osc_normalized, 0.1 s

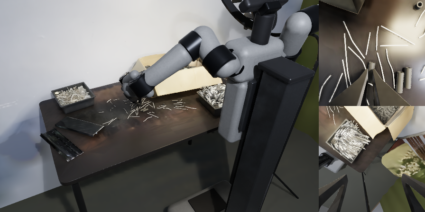R 281 -243 448, 31 1 -95, 64 -74 20, 89. L 481 248 20, 11 -43 -90, -98 -21 -2, 7. Camera -582 678 814, 72 -38 -58, -46 -89 0

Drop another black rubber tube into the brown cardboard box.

[0.000, 0.000, 0.000, 0.000, 0.000, 0.000, -0.98, 0.000, 0.005, 0.015, 0.001, 0.004, 0.001, 0.93]
